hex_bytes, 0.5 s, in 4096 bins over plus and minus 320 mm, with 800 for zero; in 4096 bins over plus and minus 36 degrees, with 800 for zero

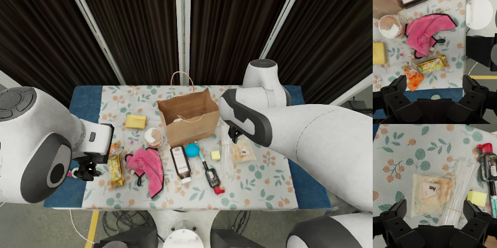R 223 749 253, 6 94 -35, -96 -4 -27, 85. L -262 583 138, 0 100 -2, -5 -2 -100, 85. Camera 880, -1 92 39, 100 1 0

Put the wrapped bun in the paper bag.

7D18018877F38047FC000800800800800800800005
